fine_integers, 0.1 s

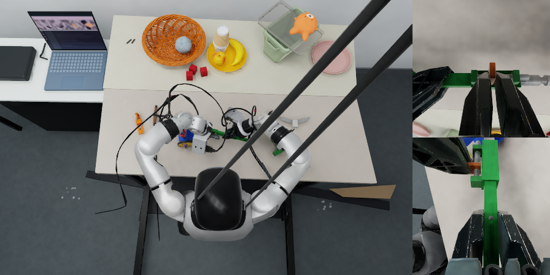R 284 -38 91, -9 68 -72, 80 -38 -46, 11. L 284 21 102, 14 -27 -95, 31 92 -22, 5. Camera -37 39 1046, 31 0 -95, 1 -100 1
28387,-3766,9065,-21275,-11266,-3412,1086,28412,2065,10237,4439,29054,-3753,473

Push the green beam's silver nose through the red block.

28398,-3751,8971,-21326,-11296,-3397,0,28416,2078,10234,4439,29054,-3753,2108
